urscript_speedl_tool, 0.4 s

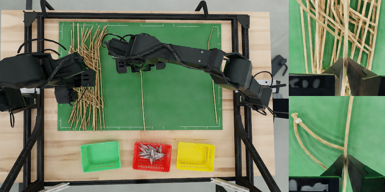R 0 667 139, -3 100 0, 99 3 12, 4. L -244 618 76, 10 99 2, -99 10 -3, 4. Camera 703, 3 100 3, 100 -3 0

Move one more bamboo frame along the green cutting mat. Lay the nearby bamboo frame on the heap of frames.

speedl(in_tool([0.000, 0.002, 0.026, 0.00, 0.00, 0.00]), a=5) # right
rq_move(255) # right
speedl(in_tool([0.000, 0.004, 0.029, 0.00, 0.00, 0.00]), a=5) # left
rq_move(255) # left
